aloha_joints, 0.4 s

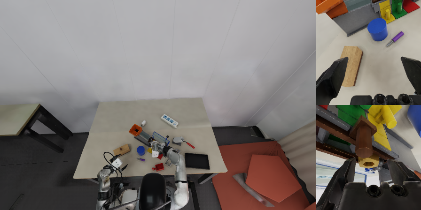R joints -104 -19 107 32 -24 -19 34, 392 40 87, 54 20 -82, -16 98 14, 49. L joints 21 51 43 -29 -18 28 -65, 232 250 132, 69 -44 -57, -69 -64 -34, 82. Camera -47 -39 1093, 65 4 -76, 3 -100 -3
[0.360, 0.899, 0.750, -0.502, -0.313, 0.493, -1.131, 1.00, -1.815, -0.324, 1.871, 0.562, -0.410, -0.328, 0.600, 0.59]

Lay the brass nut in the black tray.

[0.360, 0.899, 0.750, -0.502, -0.313, 0.493, -1.131, 1.00, -1.815, -0.323, 1.882, 0.566, -0.418, -0.329, 0.596, 0.59]
